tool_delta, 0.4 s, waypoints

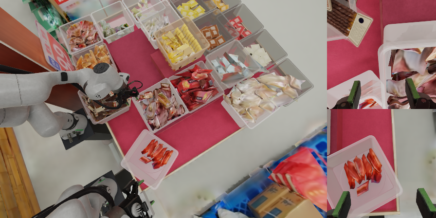R -82 684 -224, 44 87 23, 51 -2 -86, 91. L -220 888 249, 19 97 -18, 86 -8 50, 67. Camera 1072, -2 98 21, 100 2 0

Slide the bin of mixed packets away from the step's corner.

L515653529508519497501
